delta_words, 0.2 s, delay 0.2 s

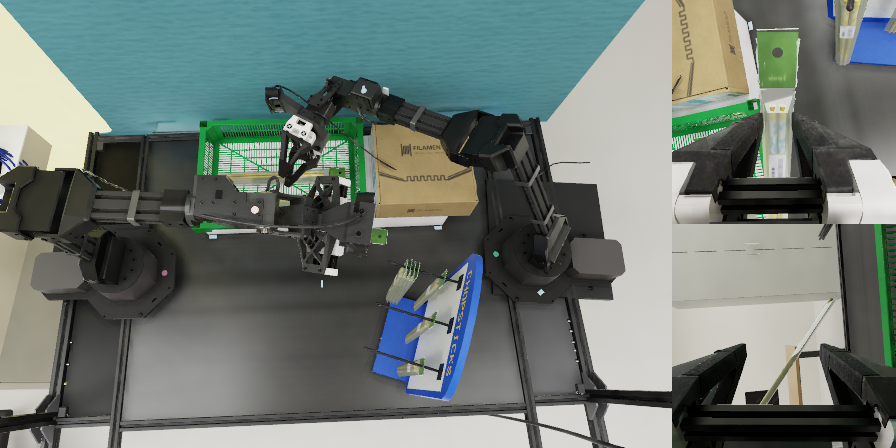R -97 799 375, -49 13 -86, 7 99 11, 56. L 30 734 238, 58 81 11, -15 23 -96, 21. Camera 1032, 0 95 33, 100 0 0

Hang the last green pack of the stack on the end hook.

R right 0 tipaway 0 open 1 L right 19 up 20 near 13 tipnear 3 ccw 1 tipright 20 close 21
